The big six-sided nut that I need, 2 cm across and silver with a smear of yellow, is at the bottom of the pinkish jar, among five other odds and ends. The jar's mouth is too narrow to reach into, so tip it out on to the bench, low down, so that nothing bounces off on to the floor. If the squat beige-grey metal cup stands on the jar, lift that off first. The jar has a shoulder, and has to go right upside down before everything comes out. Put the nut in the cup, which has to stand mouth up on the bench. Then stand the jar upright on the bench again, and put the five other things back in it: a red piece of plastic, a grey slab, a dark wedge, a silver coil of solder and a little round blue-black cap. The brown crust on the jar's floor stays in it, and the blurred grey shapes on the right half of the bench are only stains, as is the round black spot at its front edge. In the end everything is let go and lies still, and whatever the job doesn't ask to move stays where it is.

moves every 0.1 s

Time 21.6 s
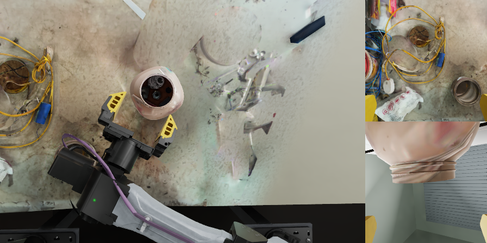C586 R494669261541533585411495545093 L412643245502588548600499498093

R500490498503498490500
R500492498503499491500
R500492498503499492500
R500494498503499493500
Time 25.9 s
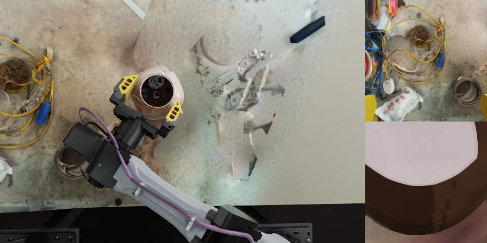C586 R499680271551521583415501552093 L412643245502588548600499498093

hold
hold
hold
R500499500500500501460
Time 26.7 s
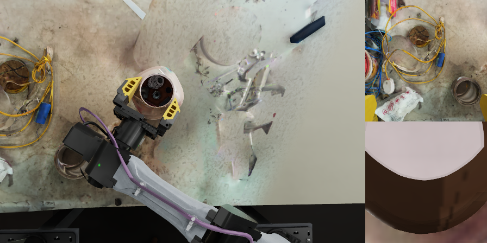C586 R499680271551521583415502552078 L412643245502588548600499498093

R501487498
R501473496501499503490
R508469491507502515490
R515465488515506527490
R521467485521509538490
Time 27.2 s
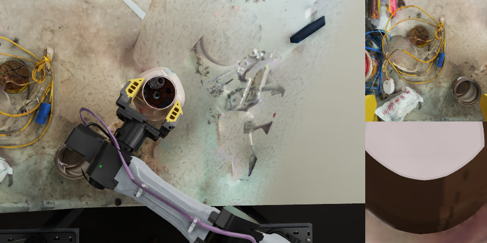C586 R501679269552523583416493554078 L412643245502588548600499498093

R523470484526511547490
R523477484529512551490
R521483485531513554490
R518491486532514557490
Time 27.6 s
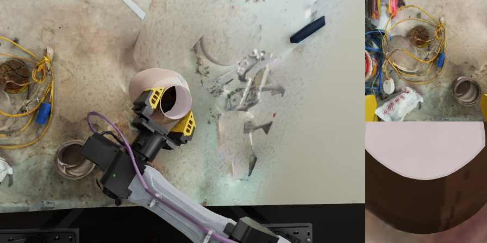C586 R510678264553525581432456558078 L412643245502588548600499498093

R517498487533514559490
R516506488533515560490
R515512489533516561490
R512517491533516562490
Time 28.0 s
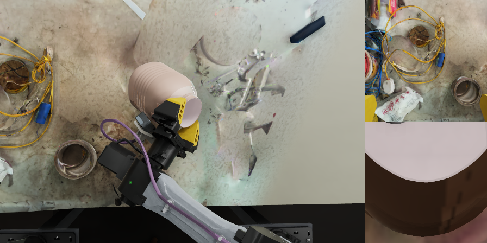C586 R517685259553527580465421550078 L412643245502588548600499498093

R511520491533517562490
R508521493533518562490
R504520496533519562490
R501518499533519560490
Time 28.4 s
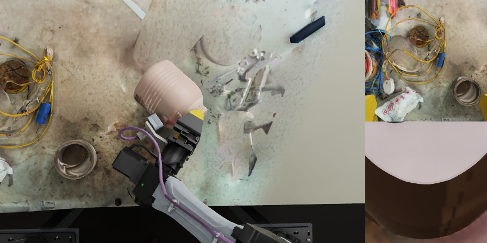C586 R523697255553534578511407534078 L412643245502588548600499498093

R498516501534519557490
R495508504531516549490
R494503506527514540490
R494497507521510529490
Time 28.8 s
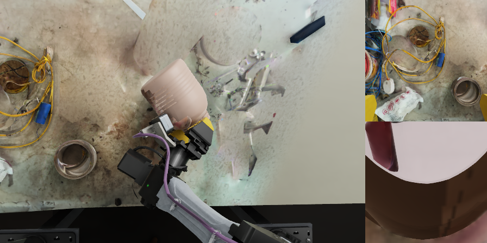C586 R524704253551539577547413514078 L412643245502588548600499498093

R494493507517507521490
R495492507514504515490
R496491507512503511490
R496491506511502510490
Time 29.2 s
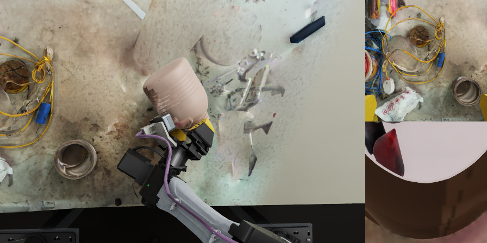C586 R523704253550540577554416509078 L412643245502588548600499498093

R496490506511502509490
R497489506510502507490
R498488505508501505490
R498488504507501503490
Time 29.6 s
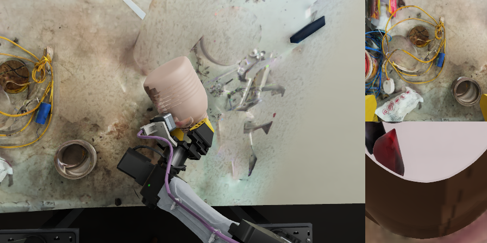C586 R522705254549540578560420503078 L412643245502588548600499498093

R499488503505500501490
R500489502503500500490
R499491502
R500492501
